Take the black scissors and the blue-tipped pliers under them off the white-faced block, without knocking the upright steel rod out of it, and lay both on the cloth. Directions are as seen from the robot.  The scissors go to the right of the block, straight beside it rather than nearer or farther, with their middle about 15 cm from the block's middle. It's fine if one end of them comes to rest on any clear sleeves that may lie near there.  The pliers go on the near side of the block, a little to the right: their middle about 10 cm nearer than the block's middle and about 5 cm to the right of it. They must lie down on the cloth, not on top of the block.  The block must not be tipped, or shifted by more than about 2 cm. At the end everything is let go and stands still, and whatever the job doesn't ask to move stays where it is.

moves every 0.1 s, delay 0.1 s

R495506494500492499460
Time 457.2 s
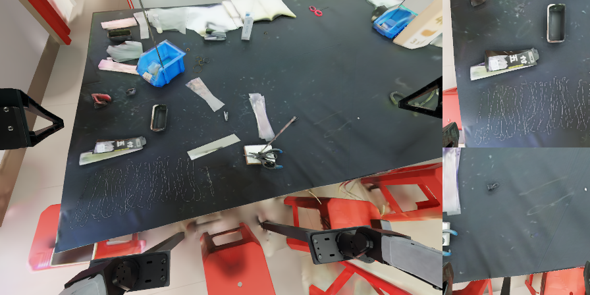C567 R604558299497587549599498510098 L427557281494587549599501511098

R489513488499484498460
R483518483499477498460
R478516481501472498460
R475514481502470498467
R473516481503469498487
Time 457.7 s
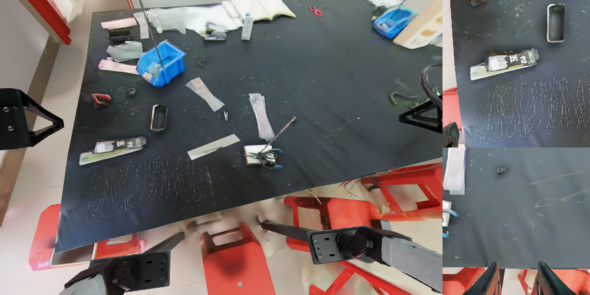C567 R601566293490590543595496531018 L427557281494587549599501511098

R470518482503468498500
R469520482503468498500
R467521483503468497500
R466522483503469497500
R465524483504470497500
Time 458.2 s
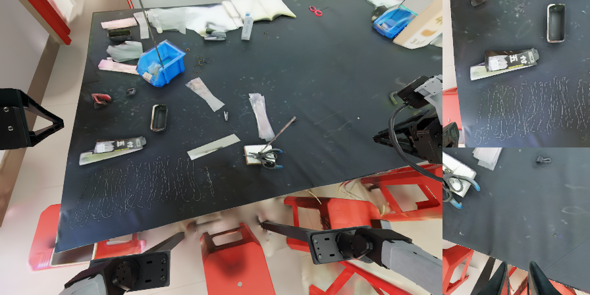C567 R590577286479591536577493563016 L427557281494587549599501511098

R465524484504472497500
R473517489504479499500
R473517492505481499500
R472520493505482498500
R469523490504482497500
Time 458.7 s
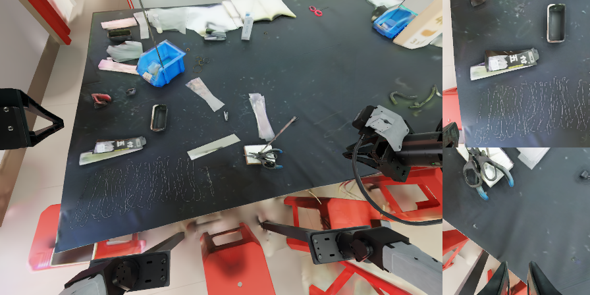C567 R578587281472591530556489582016 L427557281494587549599501511098

R470524492505484496500
R471524496506487497500
R469525497506489497500
R478516500505493498500
R477516503505496498500
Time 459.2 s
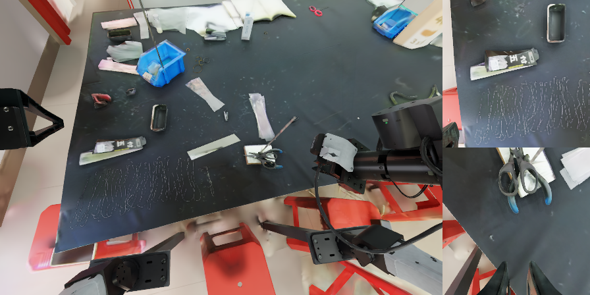C567 R566599277471592527535484592016 L427557281494587549599501511098

R475519505505498498500
R472524502504497497500
R477521502503499498500
R481515506504501499500
R483511507504502500500
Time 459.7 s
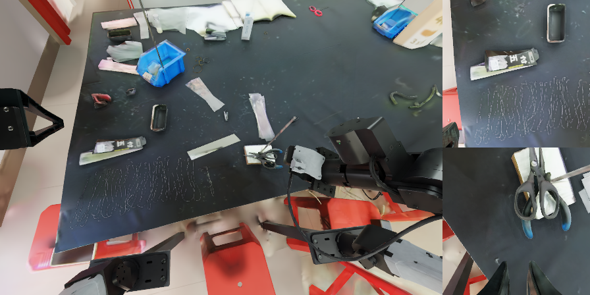C567 R556608277473592529529479593016 L427557281494587549599501511098

R485510505503502500500
R488509504502502500500
R490507503
R492507502501502499500
R492507501
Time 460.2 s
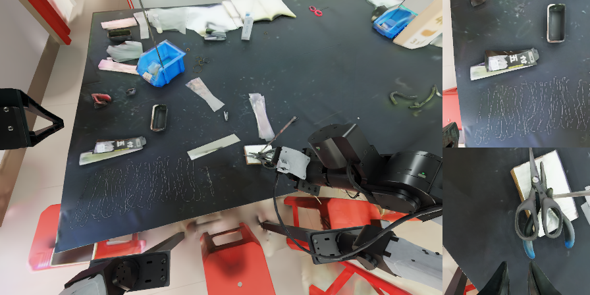C567 R552611278473591531530477593016 L427557281494587549599501511098

R493507500
R494507500
R496506499
R498504499
R499503498
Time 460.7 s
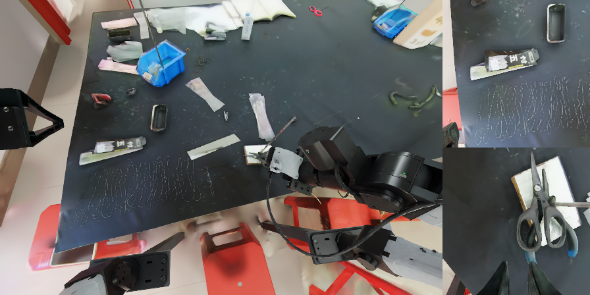C567 R550612279474591532531477592016 L427557281494587549599501511098

R500503498
R500503498
R500503498
R500502498
R501501498
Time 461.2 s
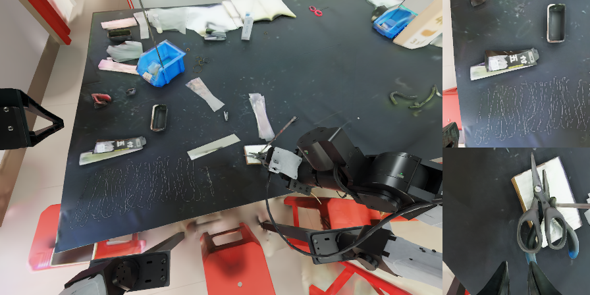C567 R549613279474591532531477592016 L427557281494587549599501511098

hold
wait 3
R499512504500500499500
R497521507
R497521508
R494518511
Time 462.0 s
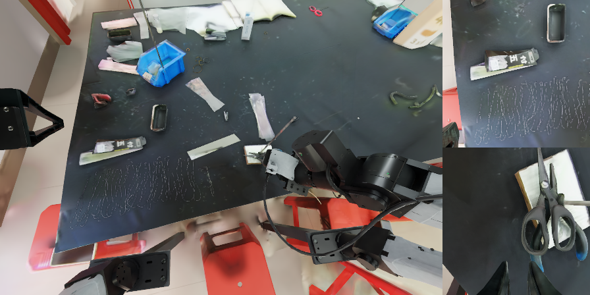C567 R550619278477593529531478593016 L427557281494587549599501511098

R492512514504501503500
R492512514503501503500
R494509511503501502500
R494506511503500502500
R495505511503500502500
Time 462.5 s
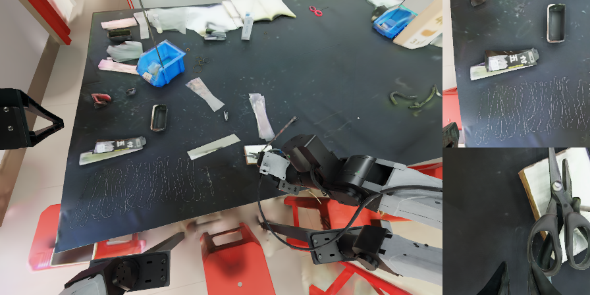C567 R548624280477592531531477592016 L427557281494587549599501511098

R496507510
R497507509
R497507508
R497506509
R498505508
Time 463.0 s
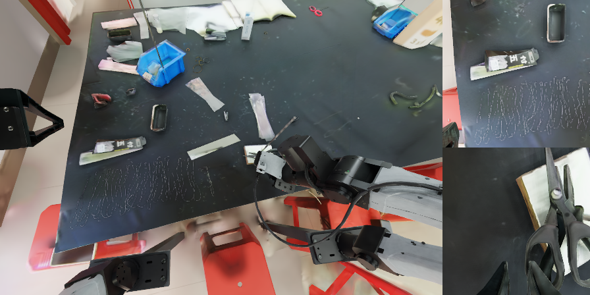C567 R547627282476592531531477592016 L427557281494587549599501511098

R499503507
R500501506
R500500505
R500501505
R500501503
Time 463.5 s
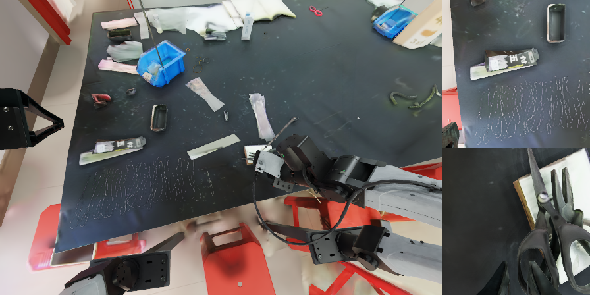C567 R546628283475591532532476592016 L427557281494587549599501511098

R500501502
hold
hold
hold
hold
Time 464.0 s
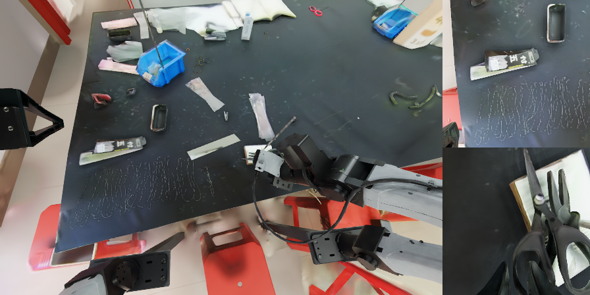C567 R546628284475591533531476592016 L427557281494587549599501511098

R500500500499500500483
R500500500499500500483
hold
hold
hold
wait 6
